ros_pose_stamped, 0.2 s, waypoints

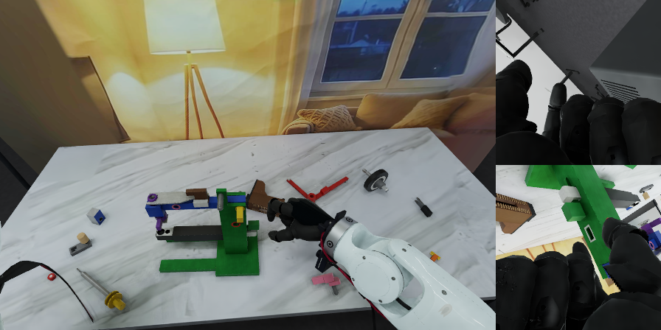R 411 -62 187, 3 90 -44, -100 1 -6, 27, tips 14 -126 203, 26 -148 199, -1 -111 118, 8 -116 107, 22 -114 97. L -80 363 61, -87 39 -30, -32 -91 -27, 32, tips -16 136 199, -6 166 192, -10 125 107, -2 127 93, 8 125 80. Camera 77 -4 704, 72 -1 -70, -4 -100 -2
right_pose: {position: {x: 0.4106, y: -0.0620, z: 0.1873}, orientation: {x: -0.611, y: 0.590, z: 0.353, w: 0.393}}
right_gripper: {position: 0.0268}
right_thumb: {thumb_x: 0.0140, thumb_y: -0.1261, thumb_z: 0.2027}
right_index: {index_x: 0.0257, index_y: -0.1479, index_z: 0.1988}
right_middle: {middle_x: -0.0009, middle_y: -0.1115, middle_z: 0.1183}
right_ring: {ring_x: 0.0076, ring_y: -0.1158, ring_z: 0.1072}
right_little: {little_x: 0.0221, little_y: -0.1136, little_z: 0.0965}
left_pose: {position: {x: -0.0799, y: 0.3632, z: 0.0608}, orientation: {x: -0.804, y: 0.057, z: 0.556, w: 0.205}}
left_gripper: {position: 0.0323}
left_thumb: {thumb_x: -0.0159, thumb_y: 0.1355, thumb_z: 0.1988}
left_index: {index_x: -0.0056, index_y: 0.1659, index_z: 0.1922}
left_middle: {middle_x: -0.0105, middle_y: 0.1251, middle_z: 0.1072}
left_ring: {ring_x: -0.0016, ring_y: 0.1269, ring_z: 0.0926}
left_little: {little_x: 0.0083, little_y: 0.1248, little_z: 0.0804}

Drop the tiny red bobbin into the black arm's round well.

right_pose: {position: {x: 0.4107, y: -0.0621, z: 0.1874}, orientation: {x: -0.610, y: 0.590, z: 0.353, w: 0.393}}
right_gripper: {position: 0.0284}
right_thumb: {thumb_x: 0.0145, thumb_y: -0.1264, thumb_z: 0.2024}
right_index: {index_x: 0.0259, index_y: -0.1473, index_z: 0.1984}
left_pose: {position: {x: -0.0497, y: 0.3463, z: 0.0587}, orientation: {x: -0.805, y: -0.023, z: 0.568, w: 0.171}}
left_gripper: {position: 0.0313}
left_thumb: {thumb_x: -0.0158, thumb_y: 0.1352, thumb_z: 0.1988}
left_index: {index_x: -0.0057, index_y: 0.1661, index_z: 0.1923}
